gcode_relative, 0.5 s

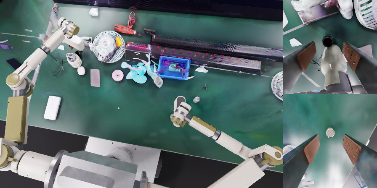R 381 -280 127, -3 0 -100, -98 -17 3, 50. L 640 418 83, -9 2 -100, -26 -96 0, 59. Camera 205 -121 1420, 19 5 -98, 25 -97 0

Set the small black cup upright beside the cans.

T1 G91 G1 X0.0 Y0.0 Z0.0 A0.0 B0.0 C0.0 S49.1
T2 G91 G1 X0.8 Y4.5 Z-43.2 A-0.2 B0.0 C0.0 S53.7
